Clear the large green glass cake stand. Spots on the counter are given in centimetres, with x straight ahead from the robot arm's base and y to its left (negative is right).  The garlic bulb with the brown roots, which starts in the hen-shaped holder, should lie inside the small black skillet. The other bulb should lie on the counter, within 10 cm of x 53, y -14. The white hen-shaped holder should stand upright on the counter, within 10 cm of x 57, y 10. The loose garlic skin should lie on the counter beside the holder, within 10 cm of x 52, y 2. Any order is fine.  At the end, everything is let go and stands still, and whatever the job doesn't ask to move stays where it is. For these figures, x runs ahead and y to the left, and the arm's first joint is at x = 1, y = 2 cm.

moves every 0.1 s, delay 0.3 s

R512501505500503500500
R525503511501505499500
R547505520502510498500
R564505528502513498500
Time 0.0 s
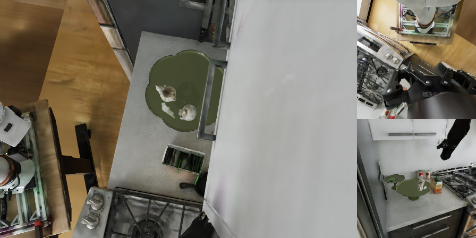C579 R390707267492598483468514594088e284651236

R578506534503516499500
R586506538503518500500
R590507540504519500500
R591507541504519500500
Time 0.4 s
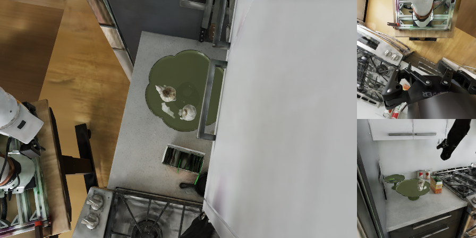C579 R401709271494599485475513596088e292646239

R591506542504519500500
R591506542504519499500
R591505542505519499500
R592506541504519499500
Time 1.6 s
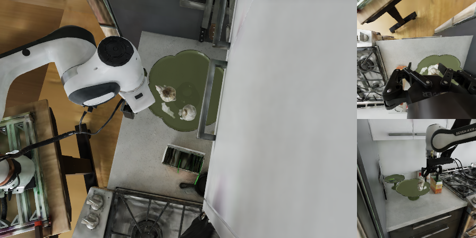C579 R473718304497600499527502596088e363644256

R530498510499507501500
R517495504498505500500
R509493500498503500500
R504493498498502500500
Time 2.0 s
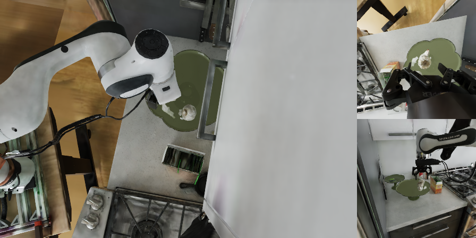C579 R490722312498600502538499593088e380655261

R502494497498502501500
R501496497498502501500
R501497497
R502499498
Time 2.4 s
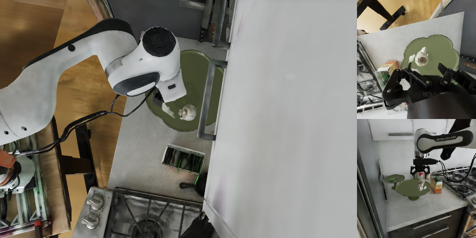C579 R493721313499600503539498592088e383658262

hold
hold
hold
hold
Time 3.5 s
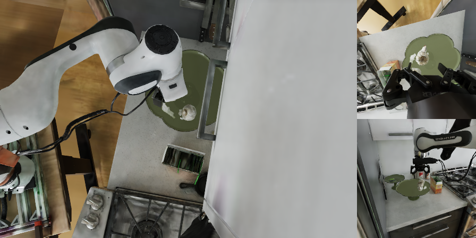C579 R494721312498600501541500591088e385659263

R500529500
R500524500
R500520500501501497500
R500515500501501497500
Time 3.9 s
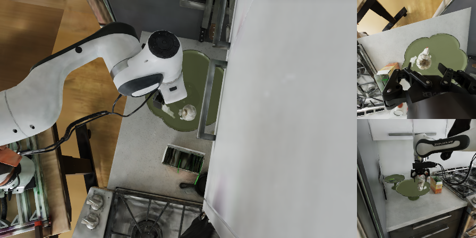C579 R493729312496600500542502591088e385660263

R500512499
R500507499
R500503499
R500501499501500498460
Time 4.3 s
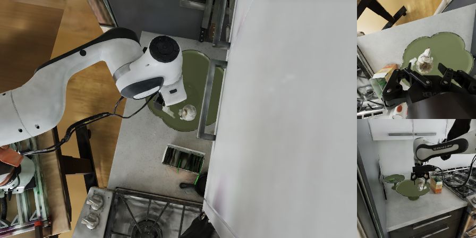C579 R493734313496600500542502591088e385660263

R500500499501500498460
R500500499501500498460
R500500499501500498460
R500500499501500498460
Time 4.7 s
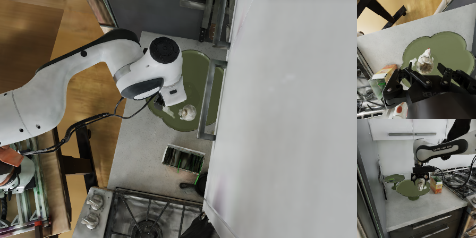C579 R493735312496600500542502591080e385660263

R500500499501500498460
R499500499501500498460
R498500499501500498460
R497500498
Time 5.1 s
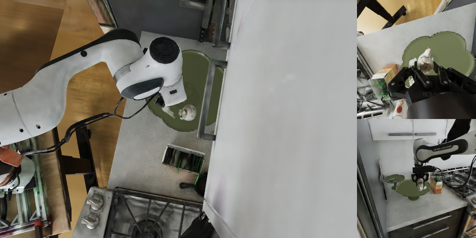C579 R493735312497600500542502591055e385660263

R497500498
R497500498
hold
hold
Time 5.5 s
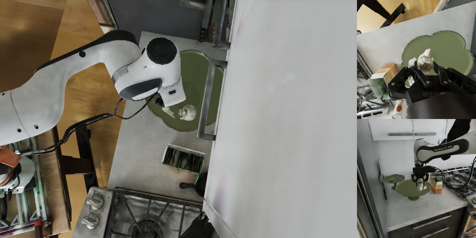C579 R493735312499600501542500591055e384659262

R500500502
R500500503
R500500503
R500500503
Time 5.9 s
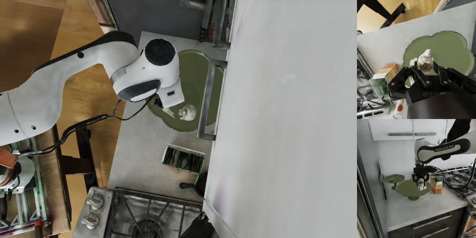C579 R493735312499600500543500591055e383658262

R500500503
R500500503
R500500503
R500500503
R501500502
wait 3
R501488500
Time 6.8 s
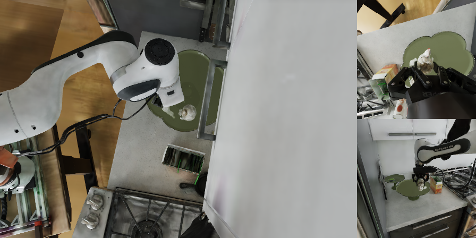C579 R493735312499600501542500591055e383658262

R501476500
R502462494501501500490
R501452488501502500490
R502456472503504498490
R502463459505506496490
R502476444507508494490
R502487435509509492490
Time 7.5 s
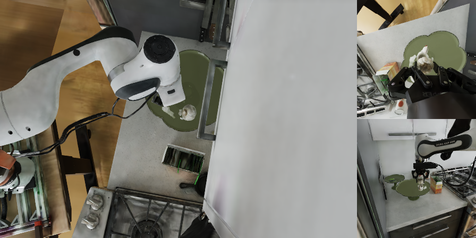C579 R494726311500600503544497590055e382657261

R502496426510511490490
R500501420511512490490
R499504418511513489490
R499505419511513489490
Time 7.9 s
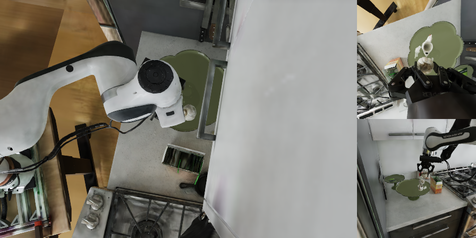C579 R499718297507599512552486584055e377652255

R499507421511513488490
R500509424511513488490
R502511427511513489490
R504513430511513489490
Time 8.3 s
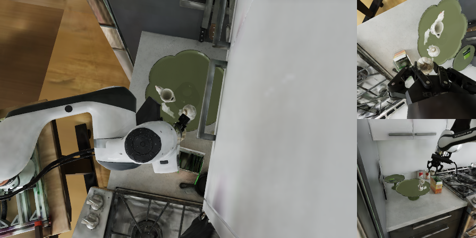C579 R503720274520595524562469573055e370646247

R507515436510512490490
R510516441509511491490
R512518449508510493490
R516520454508509494490
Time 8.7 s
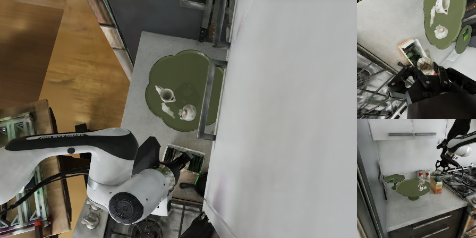C579 R507723252533588532568453557055e366645242

R520523460508509496490
R523525462507509496490
R528526467507508498490
R531527470507507498490
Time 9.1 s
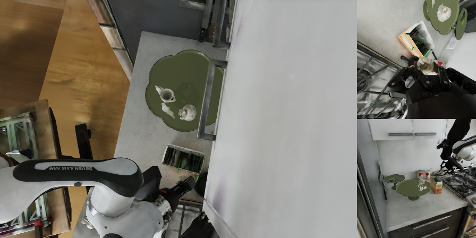C579 R510729236543582537571444543055e368646238

R534528476507507500490
R536530481507507502490
R535531490507506504490
R534532498508506506490
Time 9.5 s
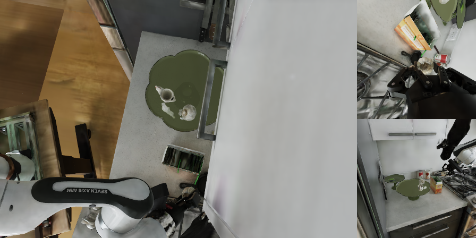C579 R515737227547578540574440530055e375650234

R529531507509506507490
R526529515509505508490
R522527520509503508490
R519525523508502508490
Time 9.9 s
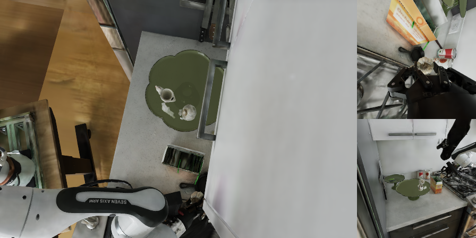C579 R522746224547577542578441521055e383657231

R516523521506502507490
R514520518505501506490
R511516514503501504490
R509513511502500503490
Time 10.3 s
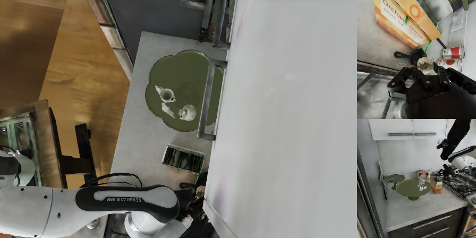C579 R528756229543577547583446512055e390665230

R507509508
R507507507
R506503505
R505501504
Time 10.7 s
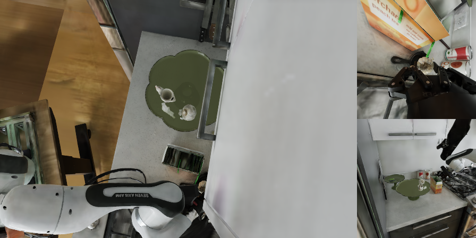C579 R530761233541577549585449509055e394669230

R504500504
R504499503
R504499504
R504500504
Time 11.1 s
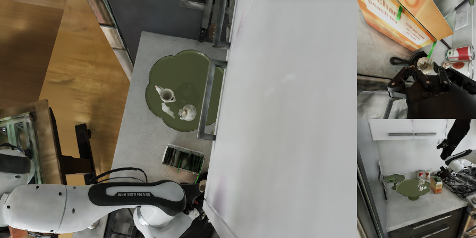C579 R530763233541577549586449509055e395670230

R503500503
R501501502
hold
R499501497
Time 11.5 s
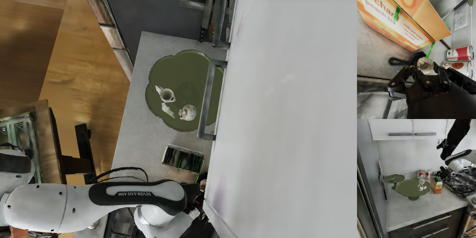C579 R531763234541577549585449508055e395670231

R498501497
R499500498
hold
hold
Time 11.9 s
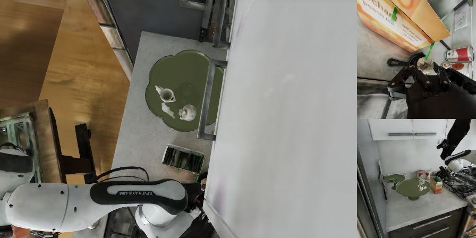C579 R531763235541577550586449509055e396671231

hold
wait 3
R499500499500500500515
R499500499500500500515
R499500499500500500515
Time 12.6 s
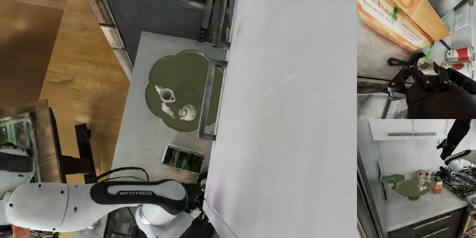C579 R531763234540577550586449509055e396671231

R499500499500500500509
R498500500
hold
R494492495
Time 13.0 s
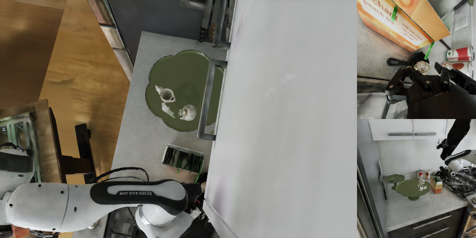C579 R532763234540577549586449509070e396671231

R489484490
R482474487499499500500
R476466487
R467462492497497499500
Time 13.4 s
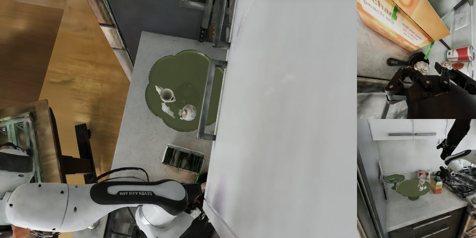C579 R531763234540577549586449509070e395671231

R460461498495495499500
R455463506493493498500
R451464512491491498500
R451465519490490499500
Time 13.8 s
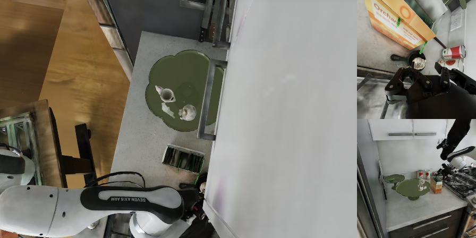C579 R529754230541577549585448509070e391666231

R451466525488489500500
R454467533488488501500
R456469537487488502500
R459472543487488503500
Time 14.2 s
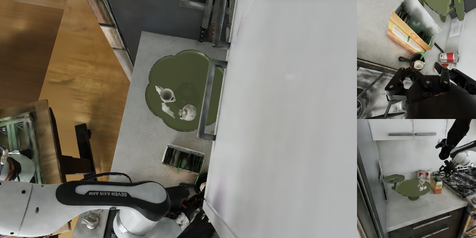C579 R519742232539580546583448518070e382656234

R462473547486488504500
R465476556485487506500
R467478562484486506500
R471482570484485507500
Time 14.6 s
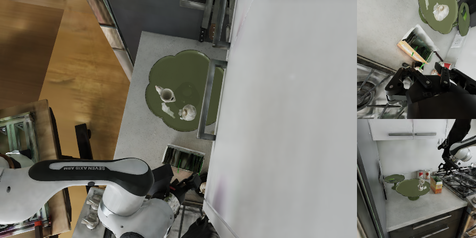C579 R510733243533585540581453535070e373648239

R475485576484485508500
R480488579484484508500
R485490580484484508500
R490493581485484508505
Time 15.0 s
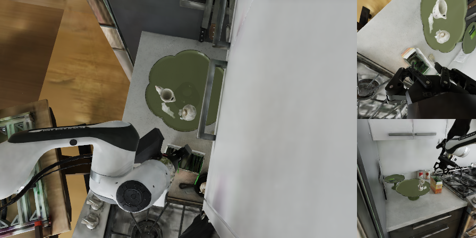C579 R502727259523592531578463551070e367645245

R495496581485484508505
R500500579486485508500
R504503576487486508500
R507505562490488506500
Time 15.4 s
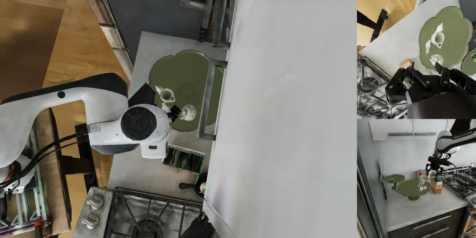C579 R493723287509598516570482569073e368646252

R509506549493491505500
R511505529496494503500
R510502516499496501500
R509500508
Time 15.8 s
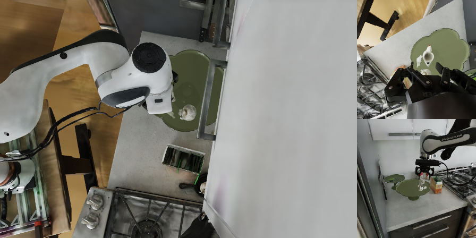C579 R489723307500600503561498579076e376652260

R506499506
R503498505
R502499505
R502500505
